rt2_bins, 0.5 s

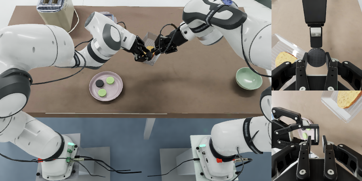R 414 -88 175, -7 71 -70, 4 -70 -71, 28. L 411 -55 150, 5 -70 -71, -100 -7 -1, 43. Camera -167 9 911, 45 0 -89, 1 -100 1

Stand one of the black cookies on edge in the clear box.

0 127 131 125 128 128 128 172 128 128 128 128 128 128 130
